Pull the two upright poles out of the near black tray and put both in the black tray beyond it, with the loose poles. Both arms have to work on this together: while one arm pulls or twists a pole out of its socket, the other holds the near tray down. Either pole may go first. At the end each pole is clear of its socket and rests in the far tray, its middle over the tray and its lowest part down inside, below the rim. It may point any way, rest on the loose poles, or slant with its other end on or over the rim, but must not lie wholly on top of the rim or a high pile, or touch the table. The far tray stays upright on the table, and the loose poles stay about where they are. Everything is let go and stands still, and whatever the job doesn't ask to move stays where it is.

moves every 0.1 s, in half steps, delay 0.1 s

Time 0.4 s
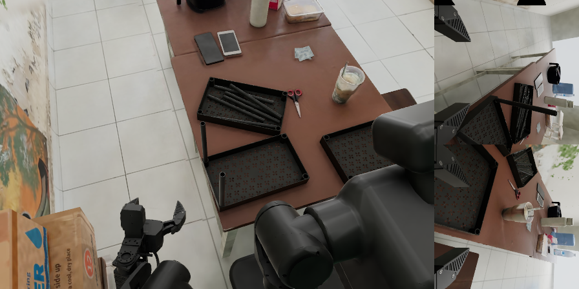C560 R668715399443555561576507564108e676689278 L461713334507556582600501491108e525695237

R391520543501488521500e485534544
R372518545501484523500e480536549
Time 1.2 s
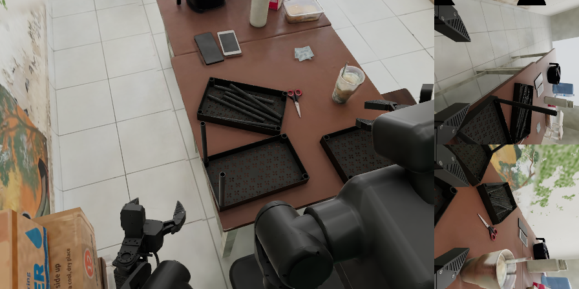C560 R607719413415535540550526582108e667702301 L461713334507556582600501491108e525695237

R296478485502464511500e464520580
R298478467502462507500e464516580
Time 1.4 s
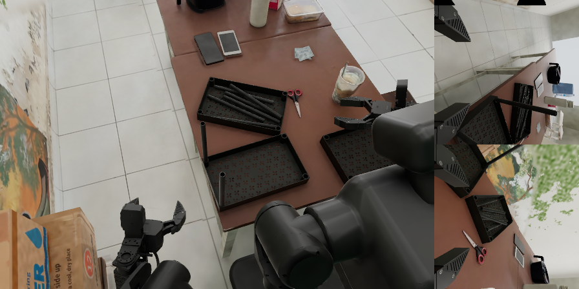C560 R587717412410531530539528588108e664704309 L461713334507556582600501491108e525695237

R306474452503462503500e464510580
R318482437504462499500e464504578
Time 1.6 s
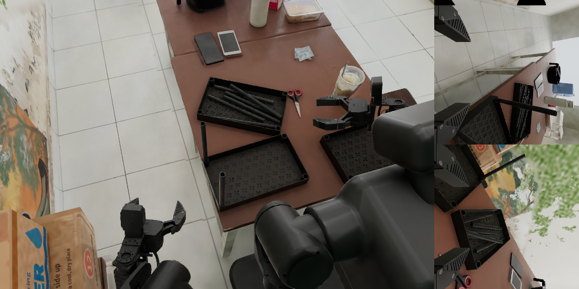C560 R567715407406530518527528592108e660705316 L461713334507556582600501491108e525695237

R331486424508462494500e466500578
R348498413511462490500e467496574
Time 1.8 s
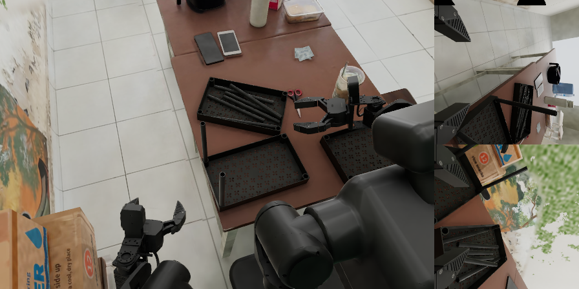C560 R554714402405531510518526595108e657706322 L461713334507556582600501491108e525695237

R366504407511462488500e468492572
R385518406512464484500e469488569
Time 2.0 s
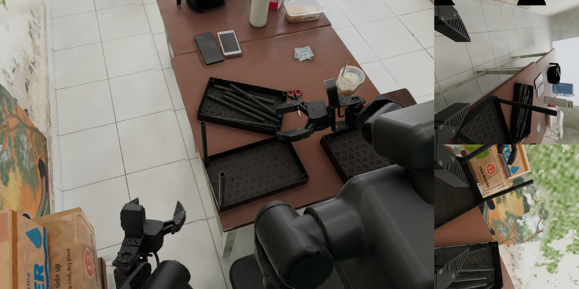C560 R540714393406534498506522597108e654705329 L461713334507556582600501491108e525695237

R405526407515468481500e472486565
R425536410517470481500e475484560
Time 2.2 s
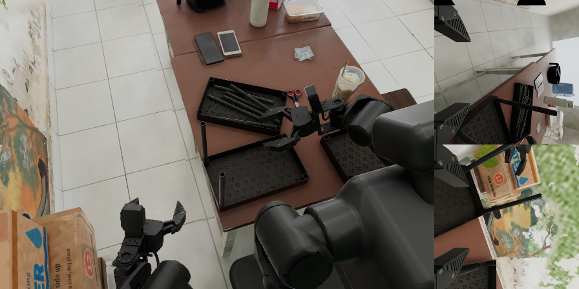C560 R526716382410541487494517598108e651704337 L461713334507556582600501491108e525695237

R444544418517472481500e478482554
R460552428517474480500e479482551
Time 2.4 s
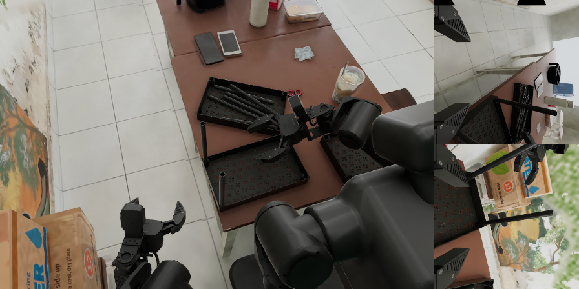C560 R522719375413546482487513598108e649702341 L461713334507556582600501491108e525695237

R474552440517478480500e480482547
R484552449517482481500e484482539
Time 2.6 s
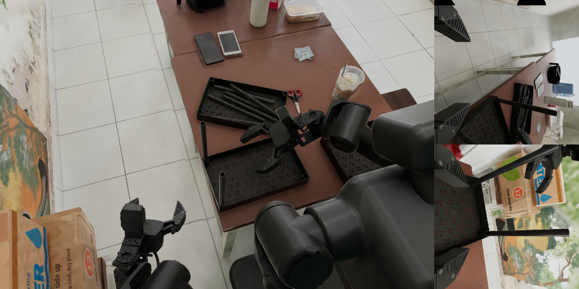C560 R518724368418553478479508597108e647701346 L461713334507556582600501491108e525695237

R494550459514484483500e488484534
R499546469514486485500e489486528
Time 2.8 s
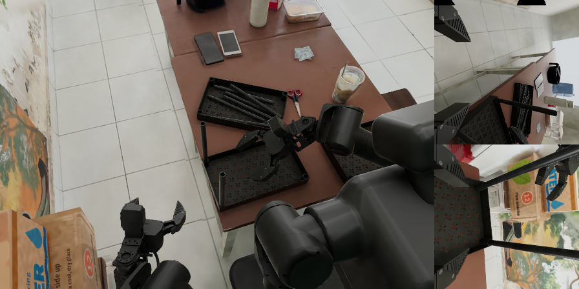C560 R516729363423559476474505596108e646699349 L461713334507556582600501491108e525695237

R502538482512490486500e492488523
R503530486509492490500e494490517
